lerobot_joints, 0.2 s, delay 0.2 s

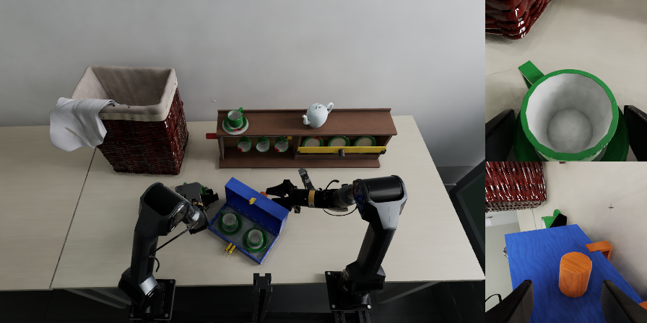R joints 6 112 -33 -74 -62 111, 290 -88 102, 27 89 -36, -20 -31 -93, 51. L joints -38 121 -35 -56 -48 9, 360 195 18, 80 18 -57, 22 -98 -1, 83. Camera -158 4 998, 55 0 -83, -3 -100 -3
{"right_j1.pos": 5.6, "right_j2.pos": 112.3, "right_j3.pos": -32.6, "right_j4.pos": -74.3, "right_j5.pos": -62.3, "right_j6.pos": 111.4, "right_grip.pos": 52, "left_j1.pos": -38.4, "left_j2.pos": 121.3, "left_j3.pos": -34.8, "left_j4.pos": -56.3, "left_j5.pos": -48.3, "left_j6.pos": 9.0, "left_grip.pos": 83}

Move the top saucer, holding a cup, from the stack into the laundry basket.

{"right_j1.pos": 5.6, "right_j2.pos": 112.3, "right_j3.pos": -32.6, "right_j4.pos": -74.3, "right_j5.pos": -62.3, "right_j6.pos": 111.4, "right_grip.pos": 52, "left_j1.pos": -38.1, "left_j2.pos": 121.7, "left_j3.pos": -35.3, "left_j4.pos": -55.3, "left_j5.pos": -48.0, "left_j6.pos": 8.6, "left_grip.pos": 73}
